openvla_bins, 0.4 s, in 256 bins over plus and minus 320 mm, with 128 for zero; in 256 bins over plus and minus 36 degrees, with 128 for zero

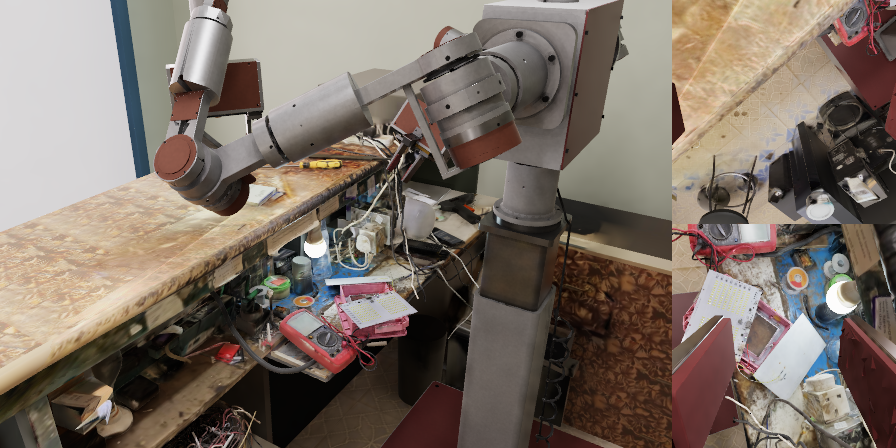R 144 -119 1359, -54 82 20, -65 -56 51, 42. L -198 -122 1051, 4 92 38, 97 -14 22, 84. Camera 824, 0 -91 -42

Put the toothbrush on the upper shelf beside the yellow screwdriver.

136 144 140 116 132 111 127 128 128 128 128 128 128 255
